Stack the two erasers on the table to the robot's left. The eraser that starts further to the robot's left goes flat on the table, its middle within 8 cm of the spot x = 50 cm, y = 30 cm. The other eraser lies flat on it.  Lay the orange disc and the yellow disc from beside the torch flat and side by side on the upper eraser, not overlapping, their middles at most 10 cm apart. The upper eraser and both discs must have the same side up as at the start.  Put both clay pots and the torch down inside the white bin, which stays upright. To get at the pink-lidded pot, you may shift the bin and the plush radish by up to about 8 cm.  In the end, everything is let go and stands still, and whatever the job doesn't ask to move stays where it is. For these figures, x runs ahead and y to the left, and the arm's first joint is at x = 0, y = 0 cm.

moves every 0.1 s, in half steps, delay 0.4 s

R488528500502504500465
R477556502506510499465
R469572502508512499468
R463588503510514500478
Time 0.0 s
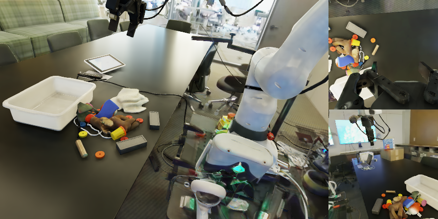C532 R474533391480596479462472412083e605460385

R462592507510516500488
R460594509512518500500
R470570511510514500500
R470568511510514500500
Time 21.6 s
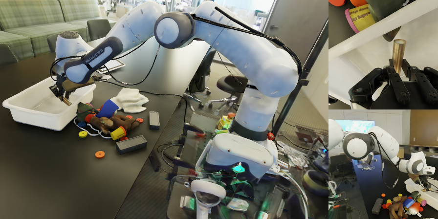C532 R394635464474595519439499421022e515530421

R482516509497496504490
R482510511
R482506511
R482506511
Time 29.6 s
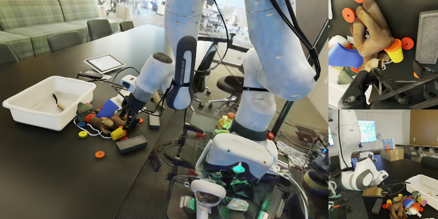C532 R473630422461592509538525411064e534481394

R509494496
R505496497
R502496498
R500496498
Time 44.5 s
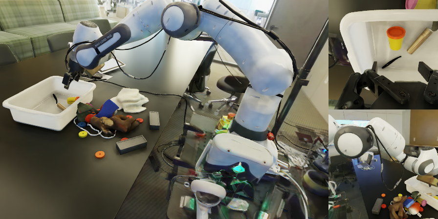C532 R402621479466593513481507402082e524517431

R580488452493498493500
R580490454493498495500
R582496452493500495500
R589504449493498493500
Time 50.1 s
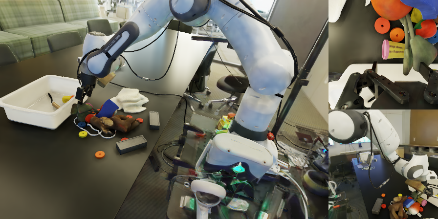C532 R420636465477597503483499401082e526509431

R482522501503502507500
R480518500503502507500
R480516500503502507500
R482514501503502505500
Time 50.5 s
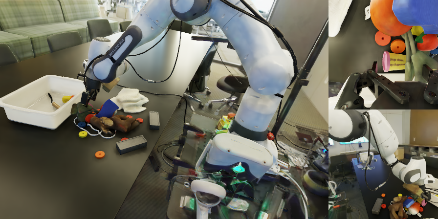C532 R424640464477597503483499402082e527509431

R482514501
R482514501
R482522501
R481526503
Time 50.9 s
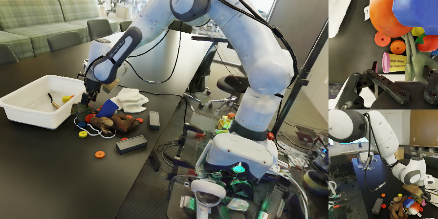C532 R424641464477597503483499402082e526510431

R482526507
R482524509
R484522509
R484520509
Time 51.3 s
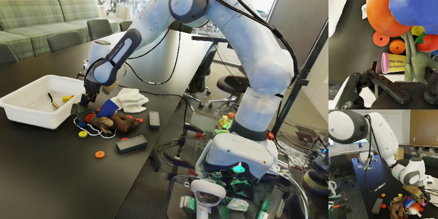C532 R423643463476597504482499402082e525512431

R484520509
R484516507
R486510508502500502460
R488506508502500502460
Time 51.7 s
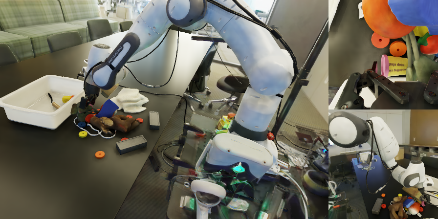C532 R422646463475597504482499402082e524514431

R490502508502500500460
R492500509500500500460
R493500507500500500460
R495500505500500500460
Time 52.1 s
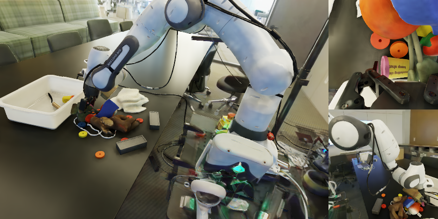C532 R421648463475597504482499402069e524516431

R497500504500500500460
hold
hold
hold
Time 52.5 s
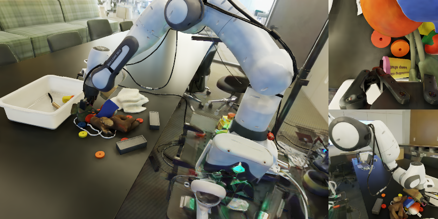C532 R420648464474597504481499402059e524517431

hold
hold
hold
hold
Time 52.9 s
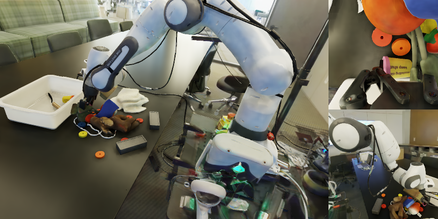C532 R420648464474596504482500402059e524517431

hold
R511470494
R522438490
R535394484
R553356477500498500490
R559332468502498502490
R556368470
R558370464500498502490
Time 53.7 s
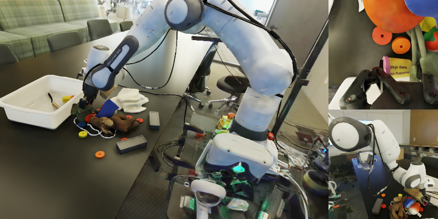C532 R419644465473596504481499402059e525513431

R526402460500500502490
R492422456499500504490
R462438454
R466460461497500504490
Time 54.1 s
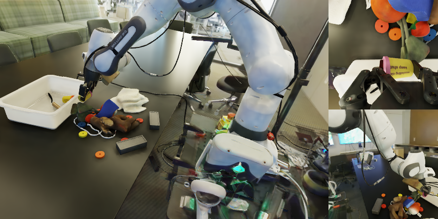C532 R422624463470595505483500402059e531500429

R449474466499500504490
R434484472499502506490
R416490472499502506490
R424498480
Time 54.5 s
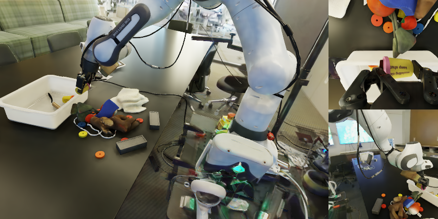C532 R418614458468595506483500401059e533494426

R416506480499500506490
R410510483501500506490
R400512481501500506490
R415510484501502506490
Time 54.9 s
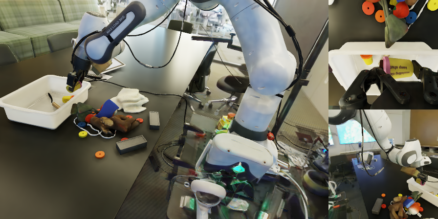C532 R409612454466594505484500401059e530497424

R415526484501502506490
R417542487501500506490
R413554486502500509490
R427546489501500506490
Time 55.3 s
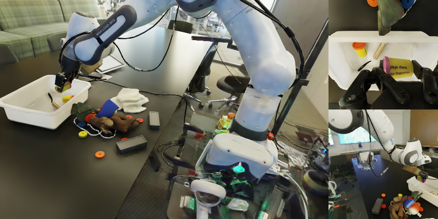C532 R398613451464593505484499401059e525504422

R442560493501500506490
R454572496
R460584499
R466568498
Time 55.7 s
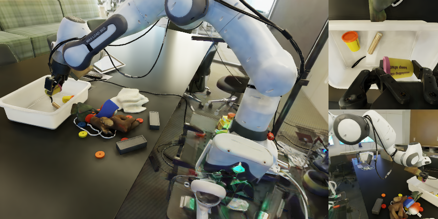C532 R389619448461592505484499401059e519514421

R468566498
R470560497503498505490
R472554497503498505490
R476548498503498505490
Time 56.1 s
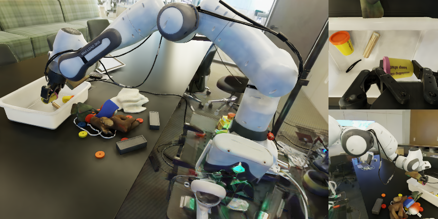C532 R385630448461592505483498401059e516526420

R476540496503498505490
R478532496503498505490
R478524496503496505490
R481518494504496503490
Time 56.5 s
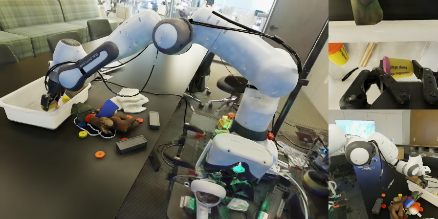C532 R384639448461592505483498402059e514535419

R483516495504496503490
R485516493504496503490
R487516494504496503490
R487514494504496503490
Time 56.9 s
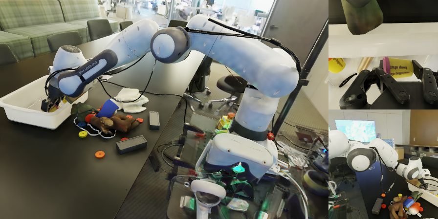C532 R383644449460592505482498402059e514542419

R489508494504494503490
R489502492504494503490
R489500492502494500490
R492500490502494500490
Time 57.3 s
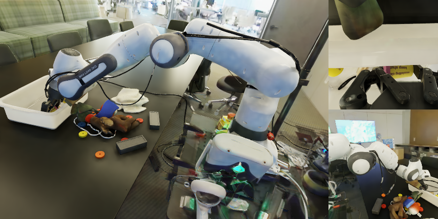C532 R382647449460592506482498402059e513545418

R492500490502494500490
R494500491
R495500493502496500516
R498500498500498500516
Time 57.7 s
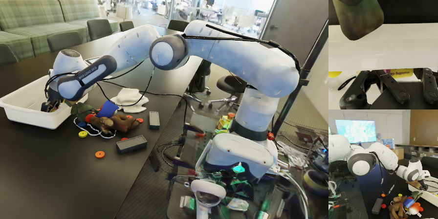C532 R382647449460591506482499402058e513546418

R500500500500500500516
R502500502500500500509
R502502502
R502502502
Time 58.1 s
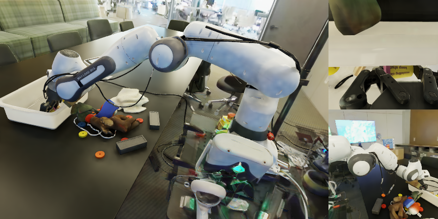C532 R381647447459591506484500401065e513547417

hold
hold
hold
hold
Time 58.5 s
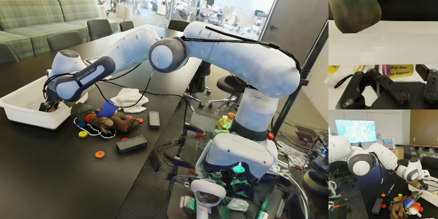C532 R381647448459591506484500401074e513547416

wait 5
R500460500
R500420500
R505376497500500500504
R514348492
R557354476498494491500
R601372462499486484500
R631416451498482479500
R648452446500480478500
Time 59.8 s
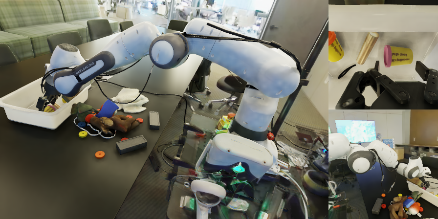C532 R377635449456590507485501401079e514539417

R653474443500480480500
R625486452501484486500
R616490454502484490500
R614490456504482491500
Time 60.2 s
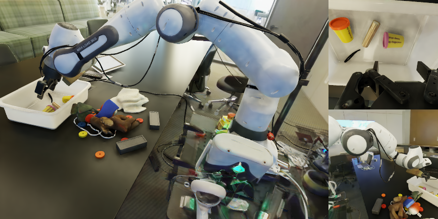C532 R387620446462592504492501400078e517518419

R621492453504480491500
R599488461503484494500
R601486462503484494500
R605484460505482495500
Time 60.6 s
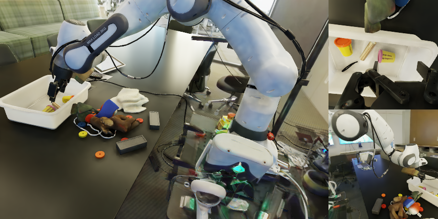C532 R401621441469595501499501400078e522505419

R614486458505480493500
R594486464505484497500
R596484463505484497500
R601486462505482497500
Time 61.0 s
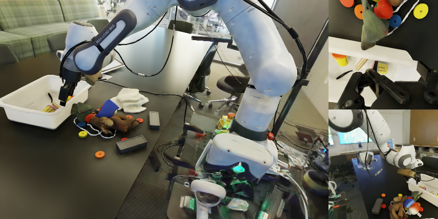C532 R411621437473596500505501400078e526499419

R612488458505480495500
R592486466505484497500
R594484466505484497500
R598484465505484495500
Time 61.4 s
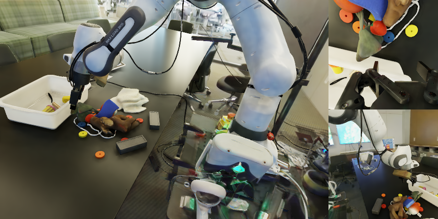C532 R424622432478597498514501401078e531492419

R609486459505482495500
R589484468505484497500
R594484466507484497500
R598484467507482497500
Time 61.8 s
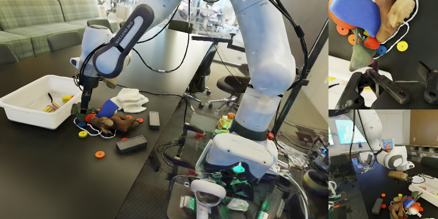C532 R433623429482598497520501402078e535487418

R607486463507480497500
R587486469504484499500
R591484468504484499500
R596486467505482497500
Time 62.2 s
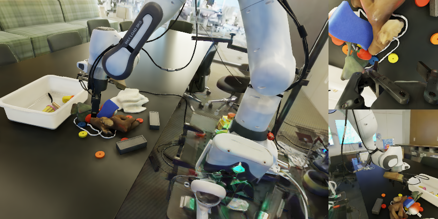C532 R444623425486599497527501404078e539483416

R606488465507480497500
R587486471506484499500
R591488470506484499500
R595490469507484497500
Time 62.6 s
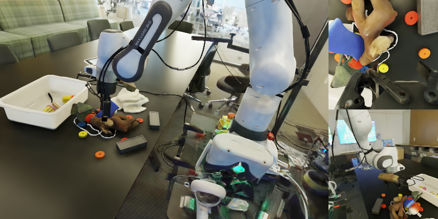C532 R457624420491600496535499406078e543478414

R600494468507482497500
R582492474504486499500
R573494477504486501500
R564498481504486501500
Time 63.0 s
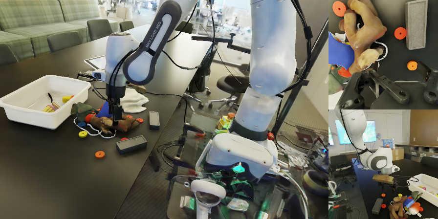C532 R467625416495600497541499409078e546475412

R560500483506488501500
R554500484506488503500
R545498486506490503500
R536500490506492503500
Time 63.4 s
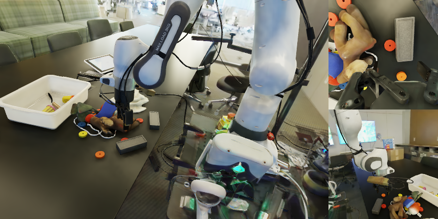C532 R476627413499600497547498412078e549473410

R530500493506494503500
R525502495503496505500
R522506492503496505500
R520508491503496505500
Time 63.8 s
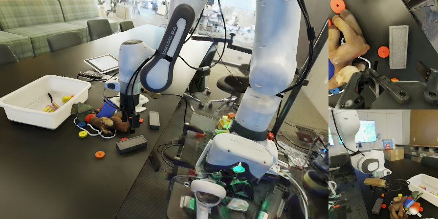C532 R482629411502600497551497414078e549472410

R518508491503496505500
R514506488503498505500
R510504488
R508502487
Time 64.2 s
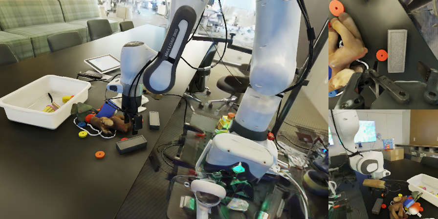C532 R484630411502600498552497415078e549472410

R508500489
R508500489501502506500
R508500489501502506500
R508500491
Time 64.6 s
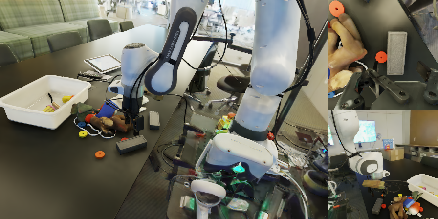C532 R485631411503600499554498416078e549473410

R507498493
R504496499
R502494500
R499494504
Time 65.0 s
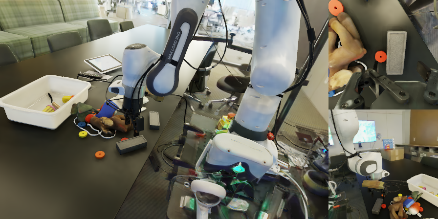C532 R485631410501600499554499416078e549473410

R499492504
R500494502
R502494502
hold
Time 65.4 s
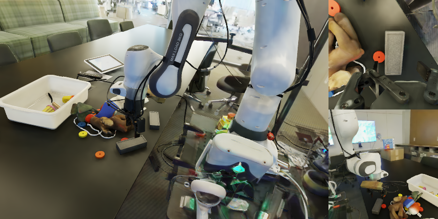C532 R485631410500600499553499415078e549473409

hold
hold
hold
hold
hold
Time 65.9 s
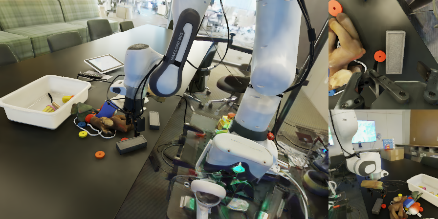C532 R485630410500600499553500415078e550472409

R500530498
R503552496
R501556494
R496566491
R489566494
R484562497
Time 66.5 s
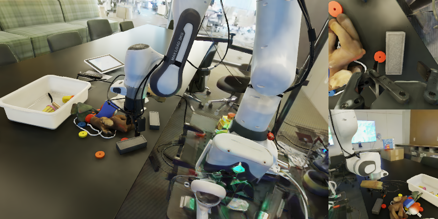C532 R486631411500600501553500415078e548473409

R482554499
R480542498
R480530498
R482522499
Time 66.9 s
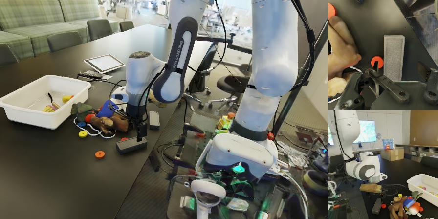C532 R488638410501600500554500416078e544476409

R484520499
R486518499
R486518499
R488526498
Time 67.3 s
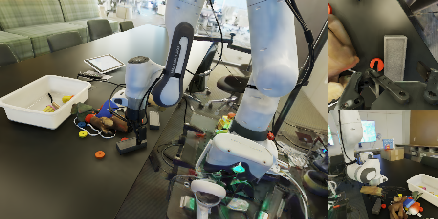C532 R488641410501600500553499415078e541478410

R490528498
R494528499
R496522499
R496520499
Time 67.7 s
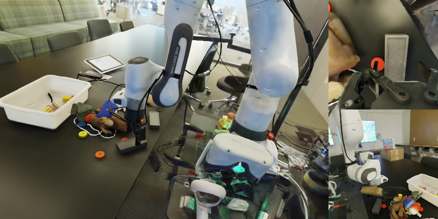C532 R486643410500600500553500415078e539480410

R498518500
R498516500
R498512500500498500460
R498506500500498500460
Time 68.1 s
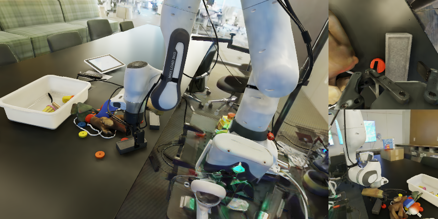C532 R486646410500600499553499415078e536482411

R498502500500500500460
R498500502500500500460
R498498500500500500460
R498498500500500500460
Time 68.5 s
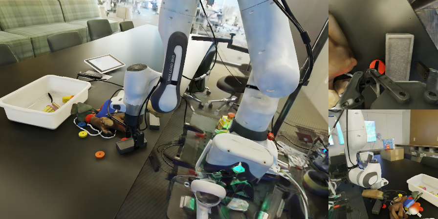C532 R486648410501600499554499416065e535484411

R500498500500500500460
R500498500500500500460
hold
hold
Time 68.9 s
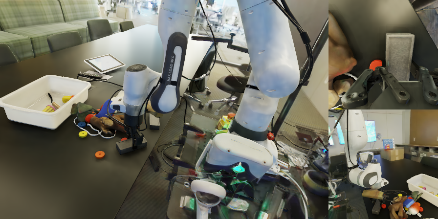C532 R486648410501600499554499416049e535484411

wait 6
R500468500
R500436500
R497392495
R503356494
R492354466
R483366438503496494490
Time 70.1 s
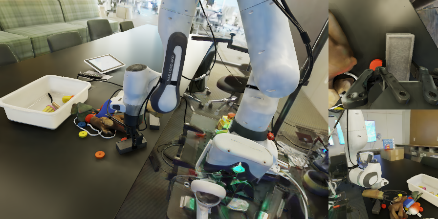C532 R484645409499600499553499415049e539481411

R478408419503496494490
R476446412501496494490
R470474419
R478490443
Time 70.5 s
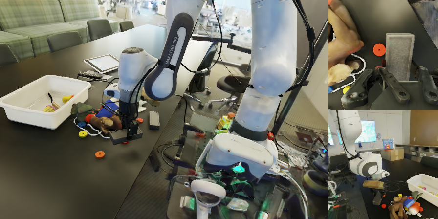C532 R478627403498600499552500415049e547473407

R470496442
R463502436
R455506425499502494490
R463508436499502494490
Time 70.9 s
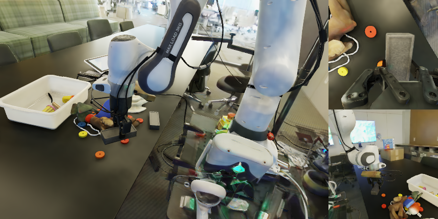C532 R473621391498600500554501416049e550470402

R461510434
R457510435
R450510428
R460510444
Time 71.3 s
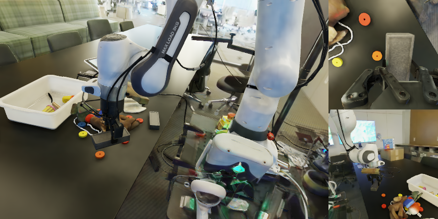C532 R467620382498600499554500416049e547472399

R458518443
R456526443
R451532436
R461530448
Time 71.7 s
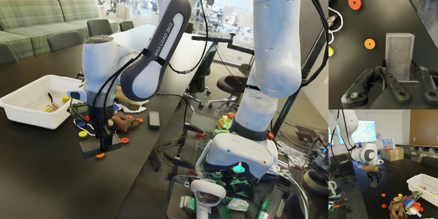C532 R460620371499600499554500416049e542475397

R466548455
R468566462
R466580463
R474566473
